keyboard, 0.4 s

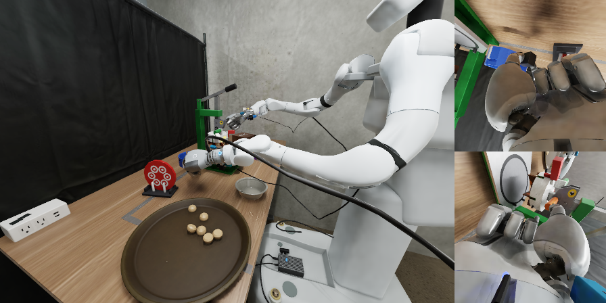R -11 175 951, -45 21 -87, 69 -54 -48, 35, tips -22 -134 245, -18 -178 245, -3 -140 142, 17 -141 135, 35 -148 125. L -157 318 669, -22 81 55, -93 -2 -36, 17, tips -57 152 221, -57 179 223, -30 149 127, -9 151 124, 10 157 116. Camera 407, 0 34 94, 100 1 0

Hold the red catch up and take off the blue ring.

R> z2 L> a17 f41 w7 q2 x17
